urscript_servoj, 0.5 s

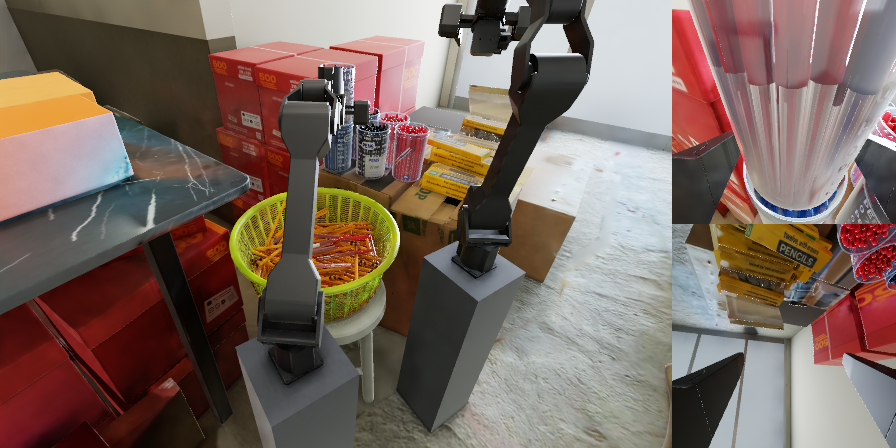R joints -33 77 98 -63 13 -170, 270 -423 366, 48 -58 -66, 76 65 -1, 86. L joints -37 135 104 16 1 0, 539 -214 173, 76 -60 -26, -62 -79 0, 83. Camera -289 312 499, 68 -43 -59, -53 -85 0
servoj([-0.5788, 1.3521, 1.7071, -1.0915, 0.2198, -2.9601]) # right
rq_move(1) # right
servoj([-0.6515, 2.3563, 1.8142, 0.2764, 0.0185, -0.0001]) # left
rq_move(10) # left

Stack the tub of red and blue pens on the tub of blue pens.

rq_move(0) # right
servoj([-0.6516, 2.3692, 1.7931, 0.3131, 0.0213, 0.0006]) # left
rq_move(25) # left
